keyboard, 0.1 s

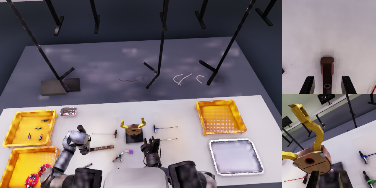R 36 1116 396, -20 23 95, 89 45 8, 27. L -415 1262 383, -2 100 1, -15 -1 99, 37. Camera 1317, -1 82 57, 100 1 0

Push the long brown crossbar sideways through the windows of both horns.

R> x1 L> f7
